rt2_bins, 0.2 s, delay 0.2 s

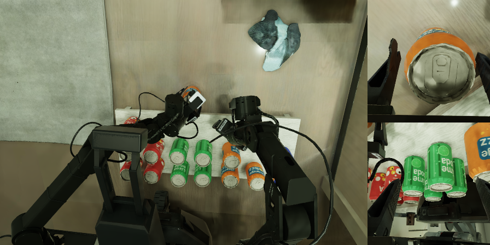R 260 -241 241, -42 28 -86, -58 -82 2, 87. L 325 -113 85, 24 -24 -94, -69 -72 1, 84. Camera 603 -185 1014, -37 10 -92, 3 -99 -11

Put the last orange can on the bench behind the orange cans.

0 128 128 128 128 128 128 34 126 133 152 129 128 128 32
